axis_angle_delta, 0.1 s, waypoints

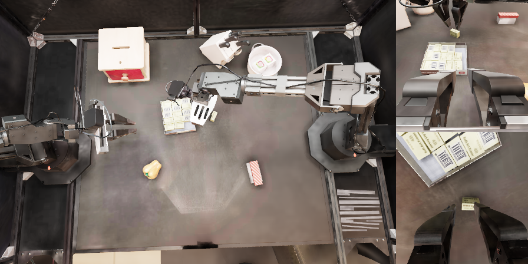R 109 -22 58, -5 -2 -100, 93 -37 -4, 23. L 55 205 123, 10 -90 -43, -99 -11 1, 13. Camera -146 15 917, 22 -1 -98, -4 -100 0

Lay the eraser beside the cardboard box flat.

right position: 0.4 -1.6 0.3; rotation: -0.66 0.02 -0.75 4.5; gripper: 2.2
left position: 0.0 0.0 0.0; rotation: 0.45 -0.65 -0.61 0.7; gripper: 1.4
